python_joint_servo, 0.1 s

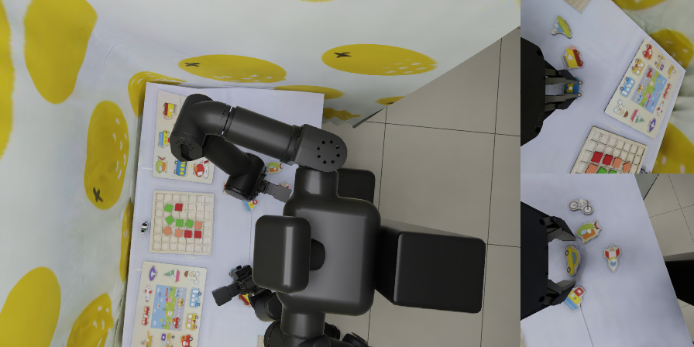R joints -102 -13 159 -141 -11 39 17, 135 -159 27, -12 -3 -99, 28 96 -6, 80. L joints 41 20 -16 -143 67 34 81, 176 178 55, 32 20 -93, 50 -87 -2, 22. Camera 129 -119 1473, 0 -5 -100, -100 -10 0
right.servo_j([-1.783, -0.232, 2.784, -2.462, -0.190, 0.676, 0.299])
right.gripper.move(0.080)
left.servo_j([0.708, 0.351, -0.278, -2.490, 1.173, 0.594, 1.416])
left.gripper.move(0.022)

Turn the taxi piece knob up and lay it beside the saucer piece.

right.servo_j([-1.748, -0.219, 2.789, -2.426, -0.165, 0.666, 0.308])
right.gripper.move(0.081)
